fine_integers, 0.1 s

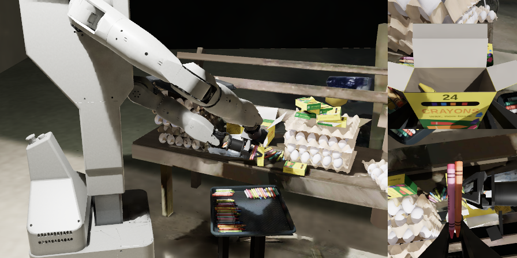R 660 -69 155, 34 58 -74, -78 62 13, 14. L 718 51 57, 93 -27 -26, -28 -96 0, 71. Base. Camera 91 -1737 856, 16 93 -34, 99 -17 0
66016,-6942,15459,-10260,22606,5567,1416,71765,5143,5680,23407,-3426,17951,7066,0,0,0

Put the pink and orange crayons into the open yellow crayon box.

68447,-6582,17242,-11540,21032,5745,0,71637,5045,5492,23403,-3506,17885,6581,-7,2,-1
